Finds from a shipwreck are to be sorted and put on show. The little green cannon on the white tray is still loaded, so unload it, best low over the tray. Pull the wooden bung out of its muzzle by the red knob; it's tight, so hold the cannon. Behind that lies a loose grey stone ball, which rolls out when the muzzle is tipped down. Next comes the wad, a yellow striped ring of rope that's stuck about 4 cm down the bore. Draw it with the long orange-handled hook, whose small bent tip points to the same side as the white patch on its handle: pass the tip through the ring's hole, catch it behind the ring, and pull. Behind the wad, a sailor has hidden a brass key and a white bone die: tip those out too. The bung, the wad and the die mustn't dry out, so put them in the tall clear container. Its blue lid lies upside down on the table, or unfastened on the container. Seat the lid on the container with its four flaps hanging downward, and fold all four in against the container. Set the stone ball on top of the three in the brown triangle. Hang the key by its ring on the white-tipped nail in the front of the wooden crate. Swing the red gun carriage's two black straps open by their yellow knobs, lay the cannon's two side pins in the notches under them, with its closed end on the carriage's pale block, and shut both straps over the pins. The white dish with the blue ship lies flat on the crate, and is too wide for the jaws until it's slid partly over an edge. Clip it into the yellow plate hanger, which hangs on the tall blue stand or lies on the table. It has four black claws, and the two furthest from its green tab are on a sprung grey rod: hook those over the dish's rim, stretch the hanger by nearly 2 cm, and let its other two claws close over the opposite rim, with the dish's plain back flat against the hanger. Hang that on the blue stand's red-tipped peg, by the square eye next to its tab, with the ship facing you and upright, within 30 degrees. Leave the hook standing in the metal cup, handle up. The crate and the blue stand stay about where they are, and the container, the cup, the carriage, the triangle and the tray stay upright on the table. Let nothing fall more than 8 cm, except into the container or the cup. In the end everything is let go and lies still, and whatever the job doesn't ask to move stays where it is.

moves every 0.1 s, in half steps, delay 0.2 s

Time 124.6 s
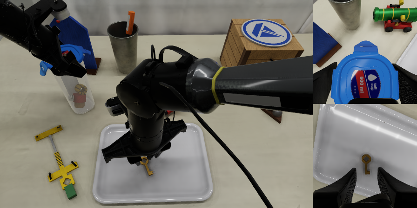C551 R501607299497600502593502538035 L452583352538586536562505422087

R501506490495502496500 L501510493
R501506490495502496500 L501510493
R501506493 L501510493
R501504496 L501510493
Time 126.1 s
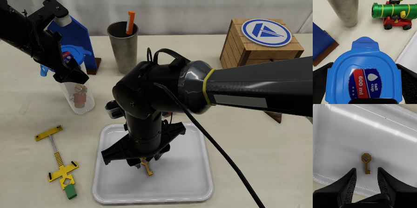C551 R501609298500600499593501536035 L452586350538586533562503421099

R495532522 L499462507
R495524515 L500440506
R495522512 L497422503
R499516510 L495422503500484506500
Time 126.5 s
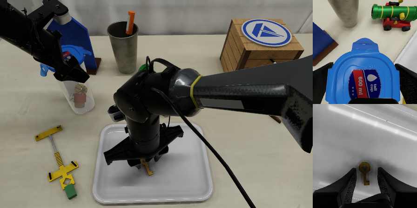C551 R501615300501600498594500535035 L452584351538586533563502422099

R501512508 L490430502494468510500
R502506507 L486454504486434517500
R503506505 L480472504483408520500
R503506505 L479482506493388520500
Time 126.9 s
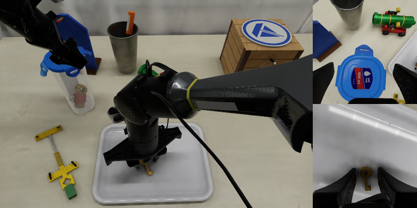C551 R500617301500600499594501535035 L453574350532589533571500429099

R503506505 L475486508503380521500
R503504505 L475482510520378517500
R505504504 L473480513534380513500
R503504503 L473484513547386509500
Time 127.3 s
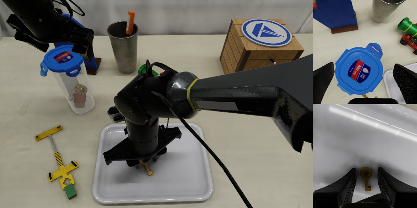C551 R500617301499600499594501534035 L451573348499593536598508481099

R503504503 L472488511557392507500
R503504503 L477492509553418506500
R504504501 L481490510547440504500
R504504501 L485490508529468504500
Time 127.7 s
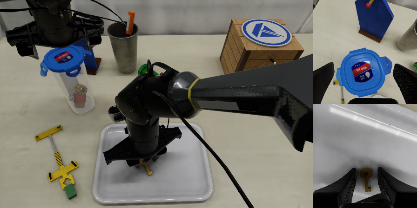C551 R500617301498600499594502534035 L449573348465581547586508551099

R504504501 L488490508516486503500
R504504501 L492490506507496504500
R504504501 L493492505
R504504501 L493492505
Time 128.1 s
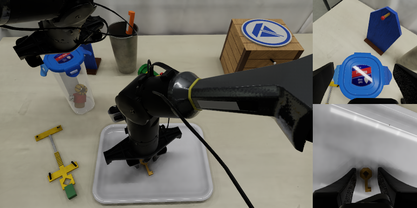C551 R500617301498600500594502534035 L449573348458575551578501563099

R504504501 L493492505
R504504501 L496492505
R504504501 L497494503
R504504501
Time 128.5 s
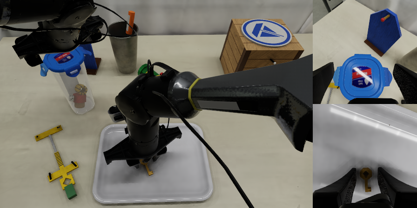C551 R500617301498600500594502534035 L448572349457574551578502562099

R504504501
R504504501
R504504501
R504504501 L499506502
R504502501 L496512502
R504502501 L495526503
R504502501 L493540505
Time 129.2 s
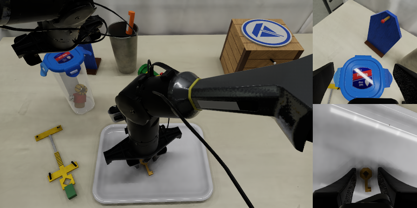C551 R500617301498600500594502534035 L447572349456574552578502563099

R504502501 L496548505
R504502501 L498548506
R504502501500500497475 L499544504
R504502501500500497475 L500546503
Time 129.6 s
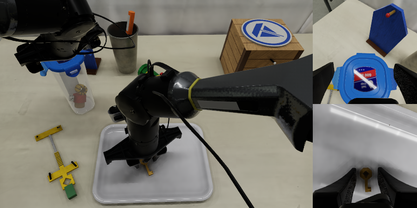C551 R500617301498600500594502534035 L447577348456573552578503563099

R506502500500500497488 L502536501
R506502500500498497492 L500524503
R504502498500498497492 L500516500
R504502498500498497492 L498514499
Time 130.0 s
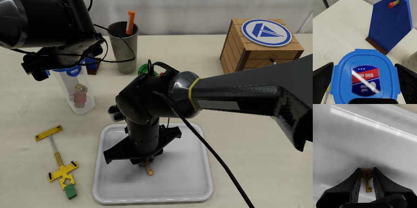C551 R500617302498600500594502534019 L447582349456573552578502563099

R504502498 L498514499
L500512500
L500510500498502499477
L500508500498502499477
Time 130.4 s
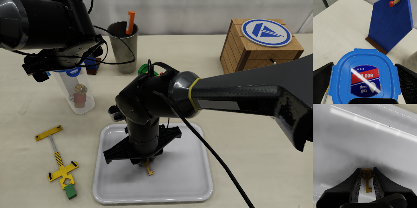C551 R500617302498600500594502534019 L447583349456573552578502563099

L500504500498502499490
L500504500497502500491
L498504499497500500491
hold
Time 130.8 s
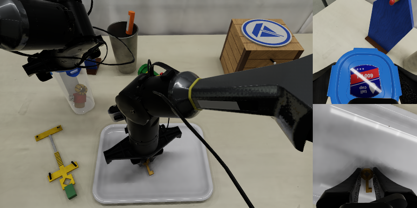C551 R500617302498600500594502534019 L447583349457573552578501562086

hold
hold
hold
hold
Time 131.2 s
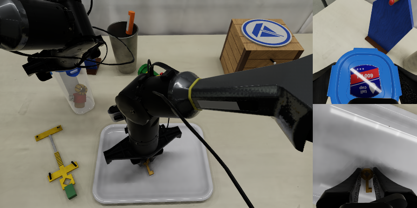C551 R500617302498600500594502534019 L447583349457573553579502562086

hold
hold
hold
hold
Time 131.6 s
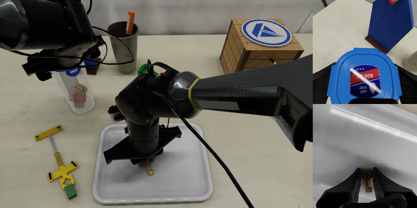C551 R500617302498600500594502534019 L447583349457574552579502562086

L501502498500500500514
L501502498500500500514
L501500498500500500509
R500500500 L500490503
R500490500 L502480504
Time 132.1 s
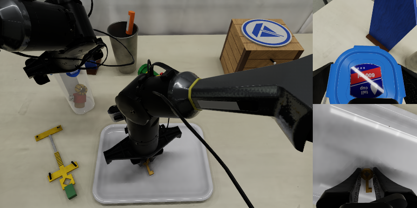C551 R500617302498600500594502534019 L447585349457575551578503562099

R501480498 L500472503
R501466498 L500448503
R498452499 L500428503
R493450502 L499414502
R488450505502502507490 L497410500
